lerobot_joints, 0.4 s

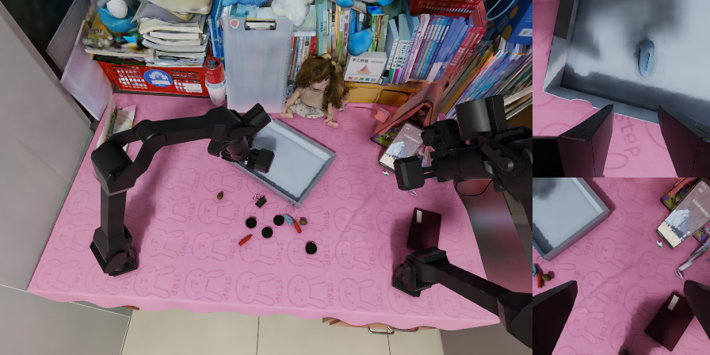R joints -47 55 78 -82 0 0, 183 -322 282, 47 16 -87, 31 -95 -1, 86. L joints 20 116 87 -48 -6 -28, 311 81 64, 23 -10 -97, -31 -95 2, 35. Camera -183 -1 830, 50 1 -87, 6 -100 2
{"right_j1.pos": -47.1, "right_j2.pos": 55.5, "right_j3.pos": 77.7, "right_j4.pos": -82.4, "right_j5.pos": -0.3, "right_j6.pos": 0.5, "right_grip.pos": 100, "left_j1.pos": 20.4, "left_j2.pos": 116.0, "left_j3.pos": 87.0, "left_j4.pos": -47.6, "left_j5.pos": -5.7, "left_j6.pos": -27.8, "left_grip.pos": 40}

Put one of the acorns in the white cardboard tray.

{"right_j1.pos": -47.1, "right_j2.pos": 55.5, "right_j3.pos": 77.7, "right_j4.pos": -82.4, "right_j5.pos": -0.3, "right_j6.pos": 0.5, "right_grip.pos": 100, "left_j1.pos": 20.1, "left_j2.pos": 105.0, "left_j3.pos": 67.9, "left_j4.pos": -52.8, "left_j5.pos": 0.5, "left_j6.pos": -38.6, "left_grip.pos": 41}
